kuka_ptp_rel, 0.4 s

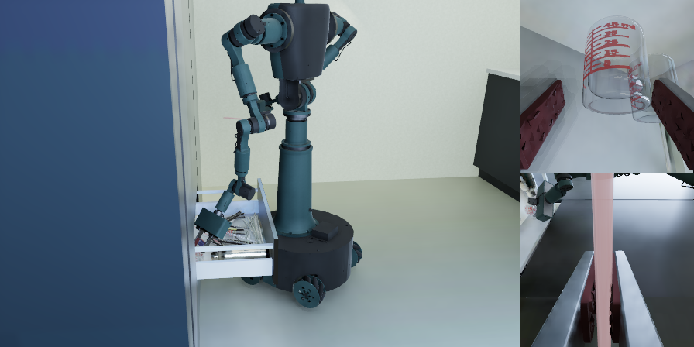R joints 123 -125 131 52 32 -109 -22, 305 2 419, -28 96 0, -1 0 100, 5. L joints -62 -82 116 -47 63 52 19, 129 598 54, 15 62 -77, -98 22 -1, 51. Base. Camera -983 1769 943, 54 -77 -34, -82 -57 0

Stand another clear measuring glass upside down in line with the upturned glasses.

R: GRIP(2.5)
L: PTP_REL {A1 4.00, A2 -3.59, A3 -0.52, A4 -7.11, A5 4.97, A6 7.06, A7 -10.44}
L: GRIP(50.6)
